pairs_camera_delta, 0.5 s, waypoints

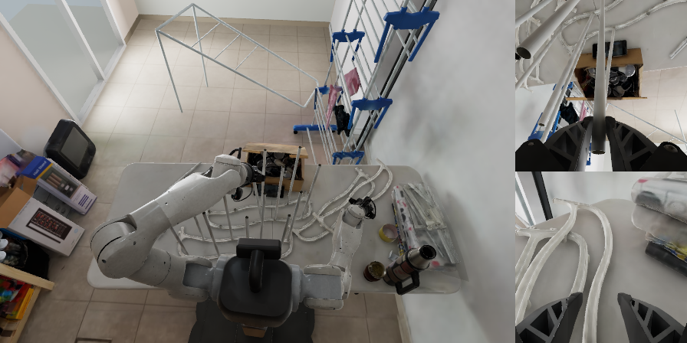R 573 173 1467, 59 -18 79, 70 59 -39, 36. L -20 6 1009, 25 0 97, -95 -20 25, 11. Camera 1379, 1 -56 -83

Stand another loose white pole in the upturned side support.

R: position x=+0 y=+0 z=+0 rotation rx=+0.0 ry=+0.1 rz=+0.1 | L: position x=-12 y=+6 z=+13 rotation rx=+0.3 ry=-6.0 rz=+2.2 grip=-11
